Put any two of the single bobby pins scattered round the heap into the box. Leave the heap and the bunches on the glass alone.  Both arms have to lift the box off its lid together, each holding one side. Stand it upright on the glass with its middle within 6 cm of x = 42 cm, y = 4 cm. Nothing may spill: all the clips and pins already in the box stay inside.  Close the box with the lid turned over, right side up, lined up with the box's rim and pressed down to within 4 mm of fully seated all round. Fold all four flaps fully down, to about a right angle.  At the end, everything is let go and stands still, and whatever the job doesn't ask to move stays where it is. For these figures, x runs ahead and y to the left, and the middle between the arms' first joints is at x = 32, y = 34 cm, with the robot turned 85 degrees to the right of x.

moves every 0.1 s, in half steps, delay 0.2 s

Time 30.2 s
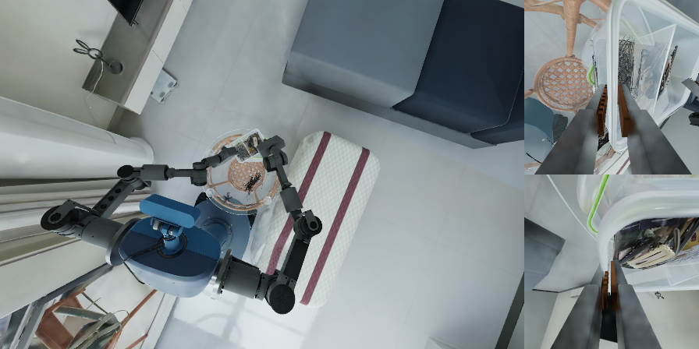C588 R503769309470583547413497450002 L462770288541586531575449543010

R483500487500498500500 L484500482
R481500487 L482500485
R481502487500498500500 L482500485500498500500
R483502487 L482500483
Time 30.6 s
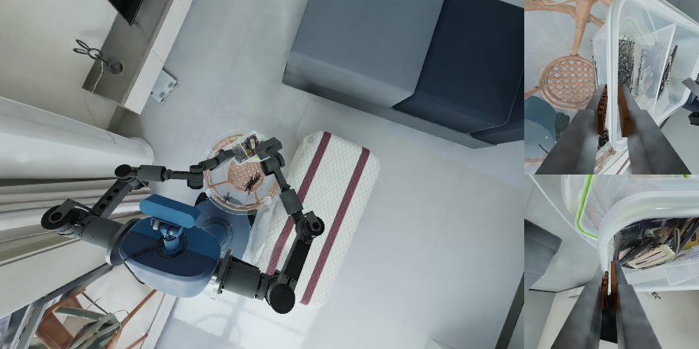C588 R499769307469583547414497449002 L458770285541586531574449544010

R483500487 L482502483
R481500487500498500500 L482502483500498500500
R483500487 L482500485
R483500487 L482500485
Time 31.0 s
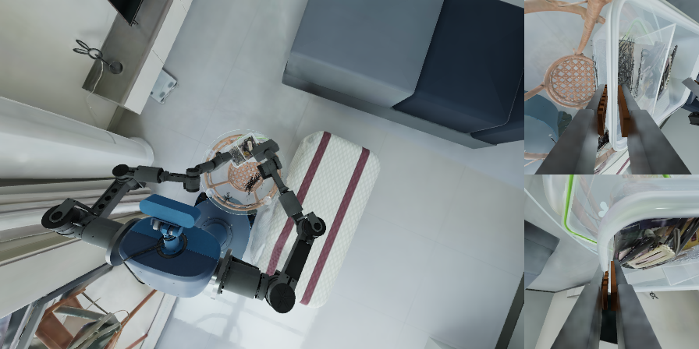C588 R495769304469583547415497448002 L454770282541586532573449545010

R483502487500498500500 L482502483500498500500
R481502487 L482502483
R481500487 L482500483
R480500485500498500500 L484500484500498500500
